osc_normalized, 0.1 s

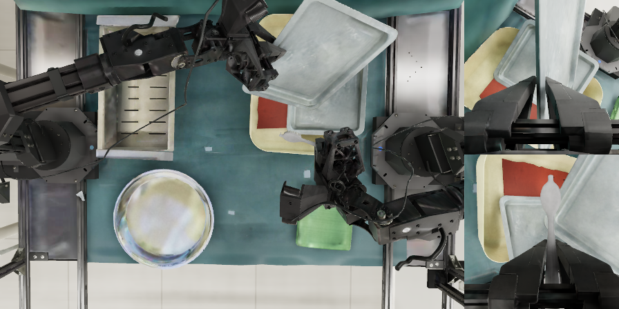R 9 -157 263, 54 27 -80, 81 8 58, 7. L 188 -80 289, 19 -82 -55, -86 -41 31, 6. Camera 3 -3 859, -2 1 -100, 2 -100 -1

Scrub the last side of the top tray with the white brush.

[0.089, -0.022, 0.091, 0.206, -0.095, -0.128, 1.00, 0.000, 0.000, 0.000, 0.000, 0.000, 0.000, 1.00]
